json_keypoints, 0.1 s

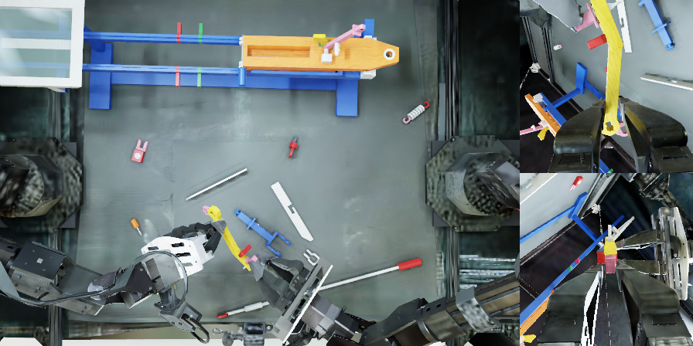R -129 -10 195, 52 81 -27, -50 54 68, 11. L -67 57 199, 29 -65 -71, -20 68 -70, 11. Camera 10 -13 839, 2 0 -100, 0 -100 0
{"right": {"points": [-191.1, -107.5, 227.2, -120.9, -18.6, 184.4, -136.6, -1.6, 205.7]}, "left": {"points": [-101.2, 134.3, 284.1, -70.0, 67.6, 188.0, -63.8, 46.1, 210.1]}}

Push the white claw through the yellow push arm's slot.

{"right": {"points": [-191.0, -107.5, 226.8, -117.3, -22.5, 179.2, -140.1, 2.3, 210.2]}, "left": {"points": [-101.9, 134.9, 284.3, -69.8, 64.5, 192.1, -65.9, 50.8, 206.1]}}
